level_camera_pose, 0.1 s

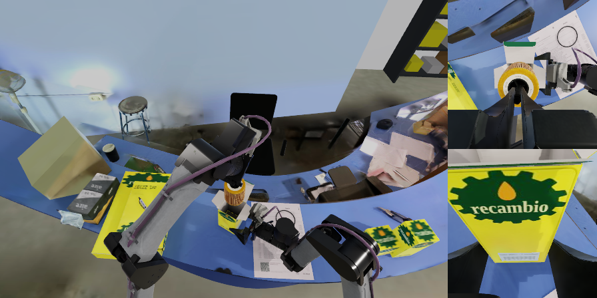R 61 835 376, -85 8 53, 53 1 85, 74. L 44 563 392, 33 76 56, 85 1 -52, 8. Camera 885, 1 75 66, 100 -1 0
R515709344415508553553501585074 L511641348533576556585501448008

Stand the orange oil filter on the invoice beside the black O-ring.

R515710344415509552553501585034 L511641348534576556585500448000
